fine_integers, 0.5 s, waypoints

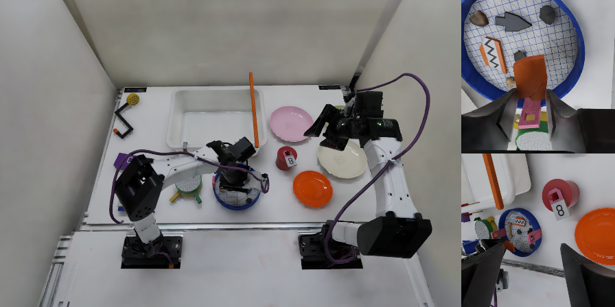R 287 -246 259, 59 34 -73, -17 -83 -53, 68. L 201 27 83, 1 -29 -96, -96 25 -8, 32. Camera -201 36 959, 52 0 -85, -1 -100 0
28718,-24600,25864,-25098,4550,-7683,6760,20072,2696,8346,17828,-23431,3571,3216

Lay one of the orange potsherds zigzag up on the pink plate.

29763,-18363,28833,-22742,5627,-2384,6708,24322,2430,15178,16615,-22577,8675,0
